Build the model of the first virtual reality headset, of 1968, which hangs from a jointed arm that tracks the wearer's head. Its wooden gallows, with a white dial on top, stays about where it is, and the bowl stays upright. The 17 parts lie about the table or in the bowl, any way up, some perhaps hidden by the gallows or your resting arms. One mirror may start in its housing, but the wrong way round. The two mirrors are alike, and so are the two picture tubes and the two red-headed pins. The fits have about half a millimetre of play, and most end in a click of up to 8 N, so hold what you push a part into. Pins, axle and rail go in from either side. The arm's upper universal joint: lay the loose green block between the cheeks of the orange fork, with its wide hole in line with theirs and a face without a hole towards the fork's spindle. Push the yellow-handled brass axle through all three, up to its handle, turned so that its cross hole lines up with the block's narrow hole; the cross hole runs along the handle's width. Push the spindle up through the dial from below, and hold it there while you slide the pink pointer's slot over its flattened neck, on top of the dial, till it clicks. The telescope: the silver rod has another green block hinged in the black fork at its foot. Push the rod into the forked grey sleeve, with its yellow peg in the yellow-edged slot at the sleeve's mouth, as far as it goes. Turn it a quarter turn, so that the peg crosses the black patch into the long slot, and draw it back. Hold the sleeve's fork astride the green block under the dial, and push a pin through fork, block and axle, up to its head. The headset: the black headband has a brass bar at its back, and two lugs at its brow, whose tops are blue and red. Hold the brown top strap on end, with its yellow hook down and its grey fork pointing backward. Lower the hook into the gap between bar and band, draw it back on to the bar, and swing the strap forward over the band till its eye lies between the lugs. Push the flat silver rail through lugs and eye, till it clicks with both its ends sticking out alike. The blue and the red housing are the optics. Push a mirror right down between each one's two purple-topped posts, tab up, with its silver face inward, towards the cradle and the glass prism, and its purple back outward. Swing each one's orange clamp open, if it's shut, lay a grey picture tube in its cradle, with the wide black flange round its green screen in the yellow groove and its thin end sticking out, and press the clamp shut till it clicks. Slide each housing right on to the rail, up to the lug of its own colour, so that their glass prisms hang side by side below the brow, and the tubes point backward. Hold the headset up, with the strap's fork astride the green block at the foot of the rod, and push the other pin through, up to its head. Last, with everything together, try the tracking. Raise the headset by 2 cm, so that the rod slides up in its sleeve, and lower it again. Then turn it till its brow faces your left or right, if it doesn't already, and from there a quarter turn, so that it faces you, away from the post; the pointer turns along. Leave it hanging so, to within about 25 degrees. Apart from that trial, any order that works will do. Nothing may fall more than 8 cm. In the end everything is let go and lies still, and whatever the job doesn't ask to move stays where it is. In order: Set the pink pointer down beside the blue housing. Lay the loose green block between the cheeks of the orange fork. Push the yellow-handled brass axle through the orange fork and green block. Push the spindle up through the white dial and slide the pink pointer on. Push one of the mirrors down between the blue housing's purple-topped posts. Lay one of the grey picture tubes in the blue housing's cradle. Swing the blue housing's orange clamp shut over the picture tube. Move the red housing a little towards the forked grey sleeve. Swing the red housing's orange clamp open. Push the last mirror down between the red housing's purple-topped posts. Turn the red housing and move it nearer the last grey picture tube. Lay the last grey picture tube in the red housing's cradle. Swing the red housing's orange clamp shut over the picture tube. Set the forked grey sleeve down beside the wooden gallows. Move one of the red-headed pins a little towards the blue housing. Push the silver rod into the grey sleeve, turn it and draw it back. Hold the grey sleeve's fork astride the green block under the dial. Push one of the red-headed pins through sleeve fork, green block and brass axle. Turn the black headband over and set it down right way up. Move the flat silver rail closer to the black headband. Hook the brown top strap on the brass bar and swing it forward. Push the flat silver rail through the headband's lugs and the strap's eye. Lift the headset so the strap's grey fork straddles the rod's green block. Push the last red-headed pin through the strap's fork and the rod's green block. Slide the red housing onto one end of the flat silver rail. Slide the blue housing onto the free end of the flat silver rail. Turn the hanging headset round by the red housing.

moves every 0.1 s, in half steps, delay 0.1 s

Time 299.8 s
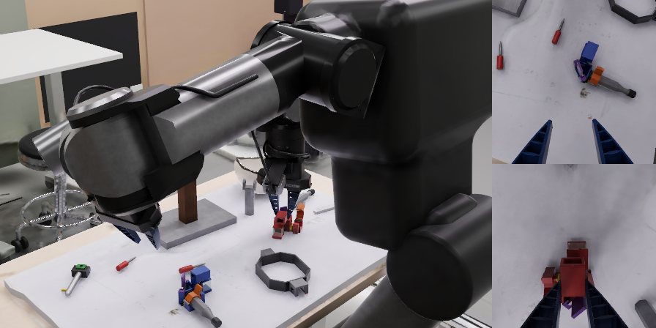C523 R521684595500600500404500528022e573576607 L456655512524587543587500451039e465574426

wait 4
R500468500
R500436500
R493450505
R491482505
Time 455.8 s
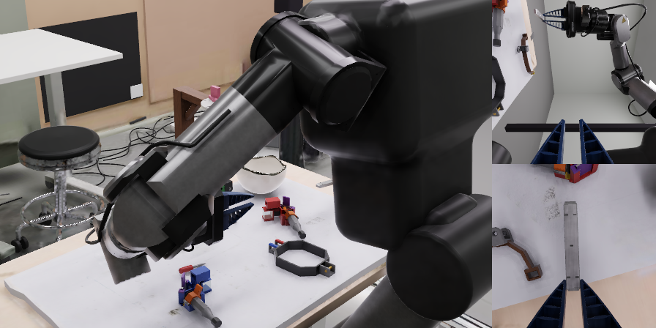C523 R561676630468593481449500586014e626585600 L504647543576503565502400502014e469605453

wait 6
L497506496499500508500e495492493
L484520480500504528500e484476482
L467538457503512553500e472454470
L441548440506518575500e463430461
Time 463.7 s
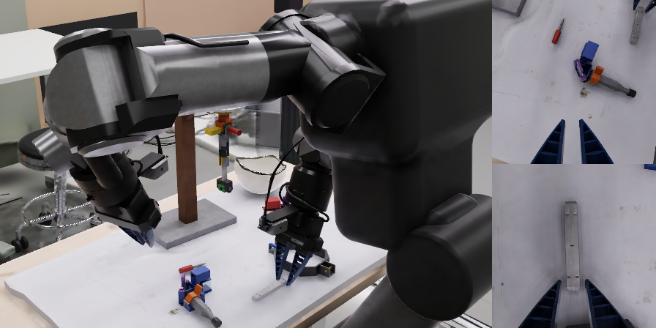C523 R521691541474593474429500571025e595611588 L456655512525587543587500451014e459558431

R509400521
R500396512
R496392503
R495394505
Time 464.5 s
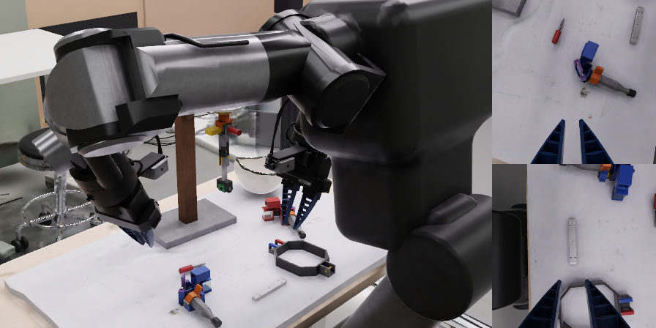C523 R522663544473593474429499571025e593599599 L456655512525587543587500451014e459558431

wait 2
R515518524506498497500e507488509
R553560591524488485500e517460528
R604598681546482470500e530428546
R649600751558482459500e542404552
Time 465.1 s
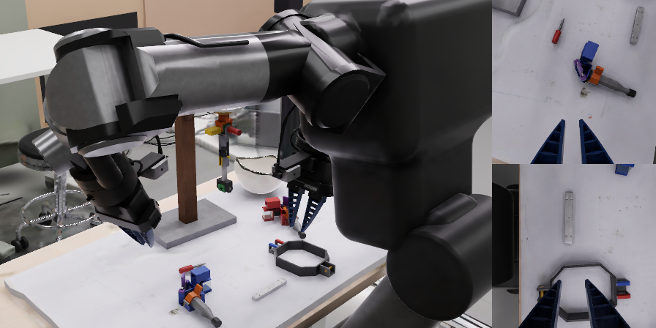C523 R529671556481597484425497566025e596594602 L456655512525587543587500451014e459558431

R674570778556484457500e551394543
R668530749545490461500e551406529
R619502669530496474500e534438515
R552496569513500490500e513474506
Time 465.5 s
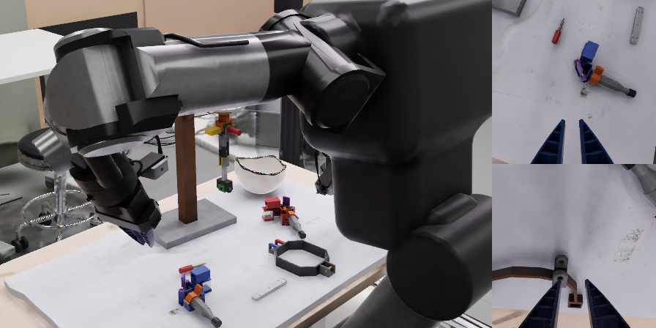C523 R564682609511598519418498557025e604576610 L456655512525587543587500451014e459558431

R508498513
hold
hold
hold
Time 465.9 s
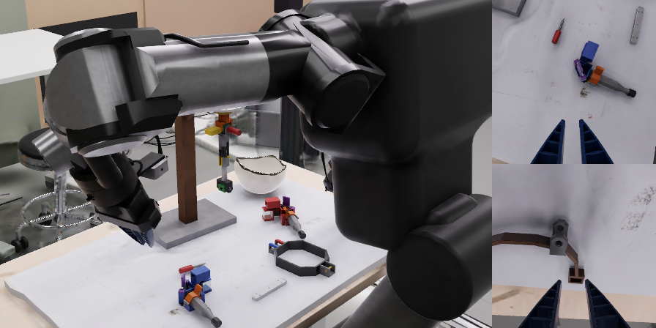C523 R565682611511597521418498557025e606574610 L456655512525587543587500451014e459559431

L506506501e500506500
L522524501498504498500e498520504
L546546504497510496500e497540510
L568564505497514496500e496558514
L586572509497518496500e500570516
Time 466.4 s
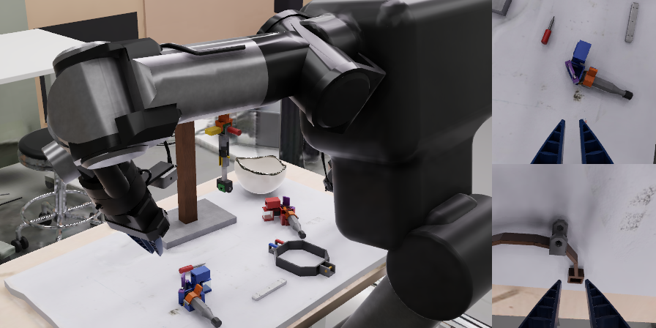C523 R565682611511597521418497557025e606574610 L463663512528587540584498446014e459566433

L599574515497520496500e506580519
L606570522501518496500e511586522
L607564528502518496500e518584520
L605554532504516497500e522580521
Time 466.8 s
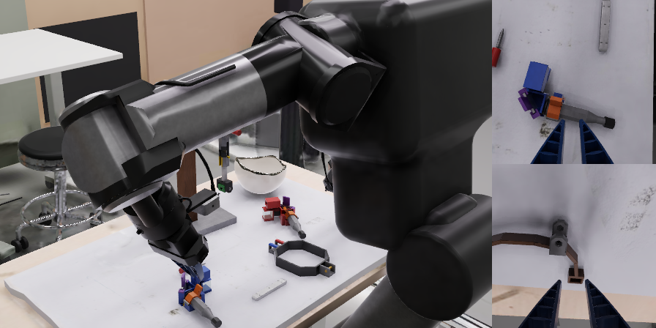C523 R565682610511597521418497557025e606574610 L480676516533587536577497436014e460580436

L596540535508512497500e526572519
L583528531508510499500e526560515
L563518526506506499500e521546513
L540510519e513528510
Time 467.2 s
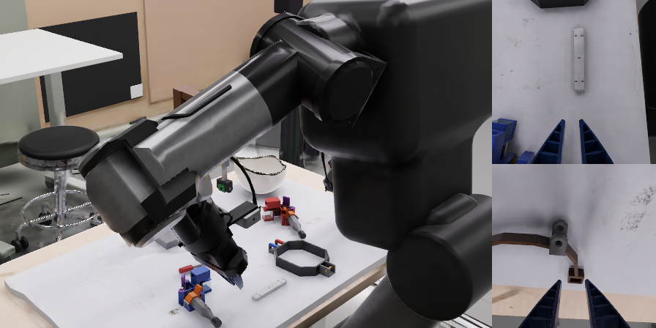C523 R565682610511597521418497557025e606574610 L498683523536585537572500430014e465593440

L517504506e505512505
L506502501
hold
hold
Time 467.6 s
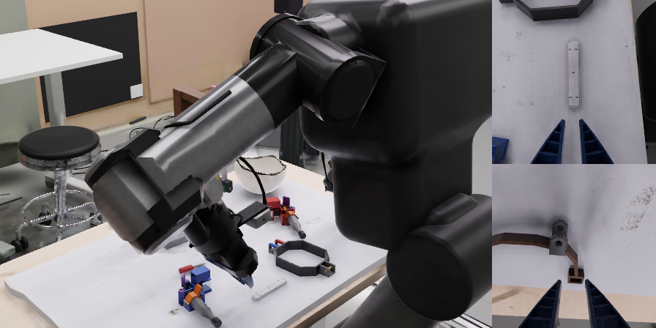C523 R565682610511597521418497557025e606574610 L501684524537585537571500430014e466596441

hold
R499510504 L504510502500502500519
R501518506 L505518505500502500518
R503520506 L507520505500500500510
R505518505 L505518507
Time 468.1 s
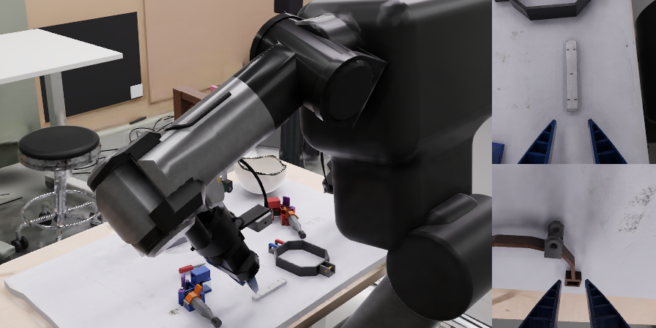C523 R564685611511597521418497557025e605575610 L502687525537585537571500429031e467598442

R503518504 L505516505
R505516505 L506516503
R506512503 L504512502
R506510503 L504510502
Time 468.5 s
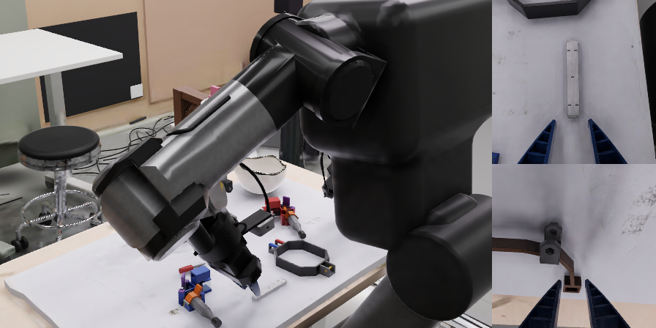C523 R565687612511597521418497557025e605577610 L503689526537585537571500429031e468600443

R504510502 L503510504
R504510502 L505510505
R504510501 L503510504
R504510501 L504510502
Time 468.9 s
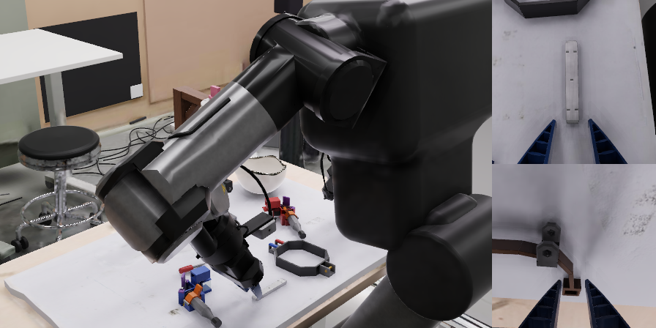C523 R565689613511597521418497557025e604577609 L504691526538585537571500429031e469601444

R504508501 L502510502
R504508502 L503508504
R506510503 L502506502
R506510501 L502504502
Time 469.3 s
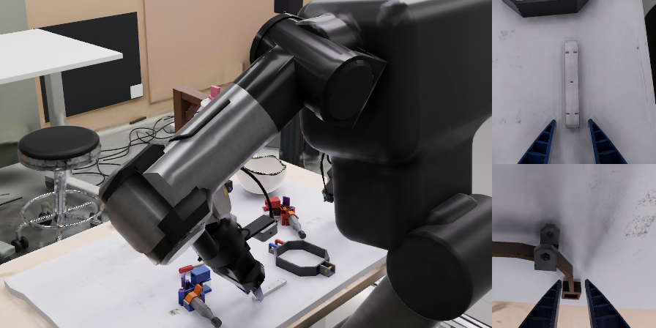C523 R565690613511597521418497557025e604578609 L505693527538585537571500429031e470602445

R506510501 L500506502
R504512501 L502506502
R506512503 L502504502
R506510501 L502504502
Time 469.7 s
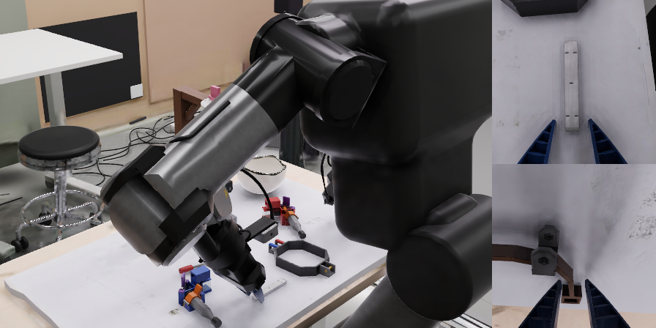C523 R565692614511597521418497557025e604579609 L505694527538585537571500429031e470603445

R504506501500498498476 L500502502500502502469
R502504500500498498476 L498500500500502502469
R504502501500500498488 L498500502500500500482
L500500500500500500487
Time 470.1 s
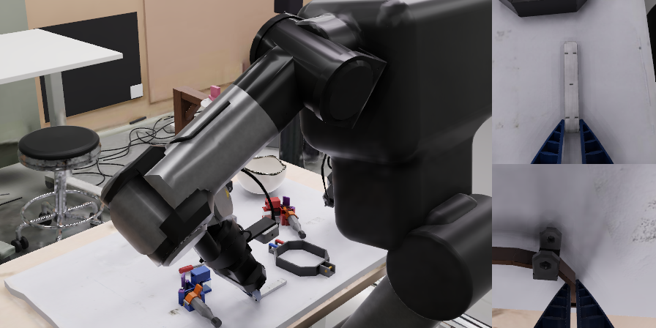C523 R565693613511597521417497556005e603580609 L505694528537585537570500429014e470603445

L500500500500500500487
L500500500500500500487
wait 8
R501470496500498502497 L496470498
R497438490498498504497 L493438493
R495448493497496506497 L498444504504498499490
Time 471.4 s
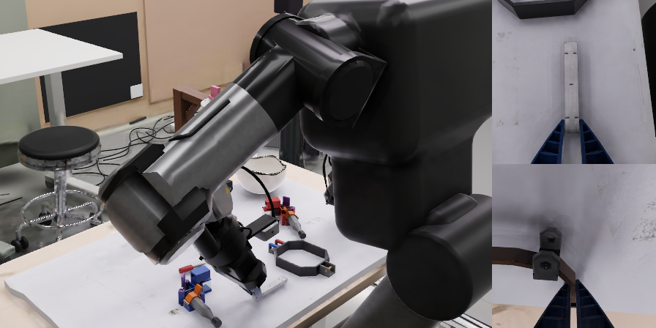C523 R565689612510597520417498555005e605578609 L505690527538585537571499429014e469602444

R492474497499494508497 L509466511507496495490
R499488494497494508497 L517476512507496493490
R501490490497494506497 L515476510507496495490
R501488492497494506497 L515476510505496495490
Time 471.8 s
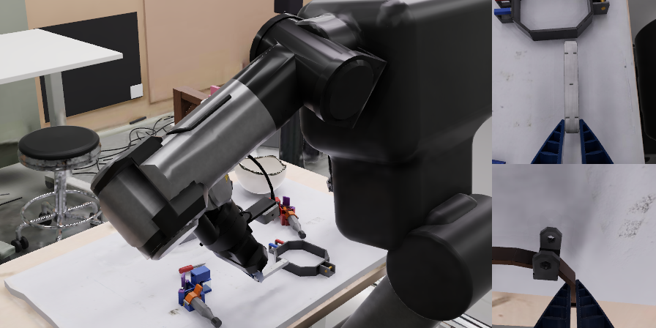C523 R564684611505598519415494552005e609573610 L507683529539582541572500431014e468599442

R497488490497494508497 L515476510505496495490
R499488494497496508497 L515476512507496495490
R499490492497496506497 L515478510507496495490
R501490494497494506497 L515480510505496495490
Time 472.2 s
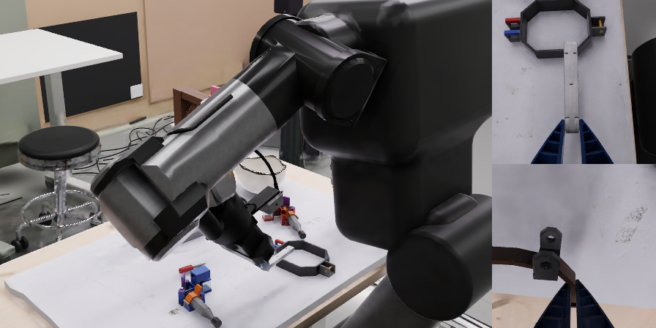C523 R563682608499599517413491548005e612570610 L510678531541579545574500433014e468598440

R499492492497494508497 L517478512507496495490
R501492494497494506497 L516476514507496495490
R501492492497494506497 L517478512507496495490
R499492492497494508497 L514478514507496495490
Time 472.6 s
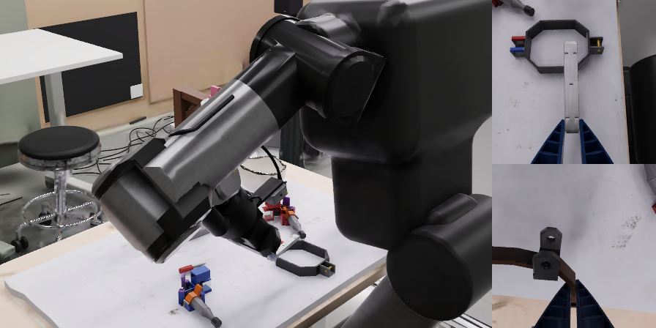C523 R563680606493599514411488544005e615568609 L513674533543576550576500435014e469598439

R501492492497494506497 L517478512505494495490
R501492492497494506497 L516478514507494495490
R501492492497494506497 L519476512507496495490
R502488486495492509497 L511486507
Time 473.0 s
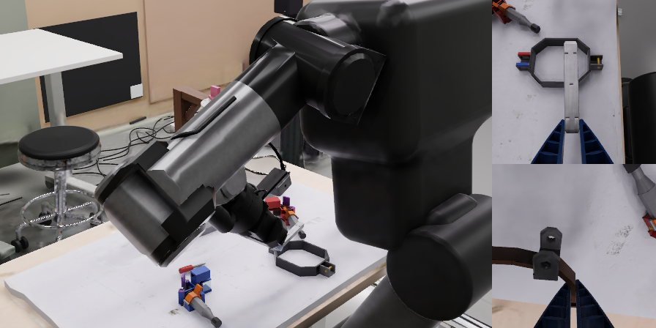C523 R562678604487598511410483540005e619565608 L516669536544571555578500438014e470599438

R498484482494488513497 L503494504
R501482480494488515497
R502486484495490511497
R504486484495490511497
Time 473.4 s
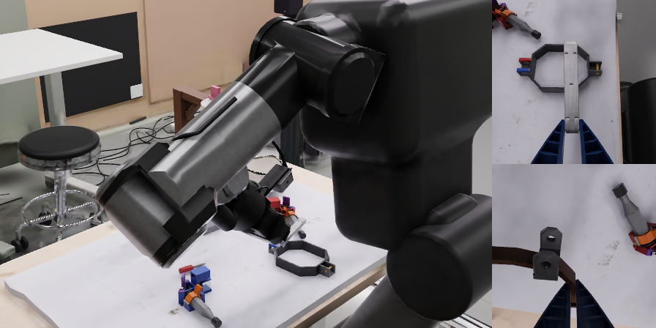C523 R560675600476597505409475533005e623560607 L517668536544571555578500438014e470599438

R501484480494488515497
R503482480496488516497
R504486484496490512497
R502486482496490512497
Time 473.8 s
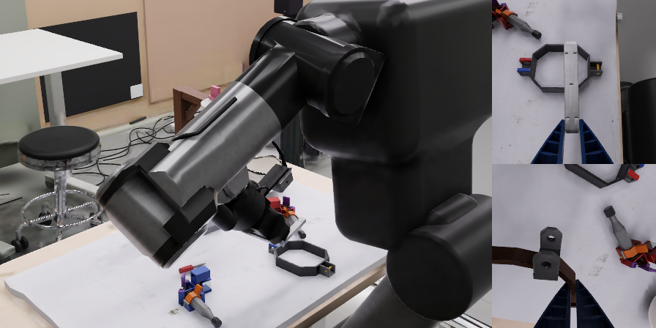C523 R559671597466594500409467527005e627557605 L517668536544571555578500438014e470599438

R498484482496490514497
R501484480496488516497
R502488484496490512497
R504488484496490512497
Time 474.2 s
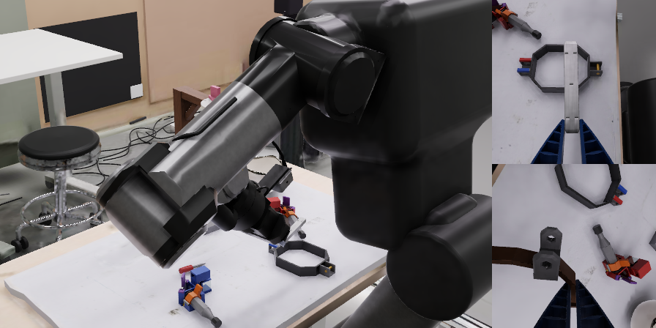C523 R558668592455589493412457519005e631553603 L517668536544571555578500438014e470599438

R498484482498490516497
R502484482498490516497
R502486484496492514497
R500488486498492514497
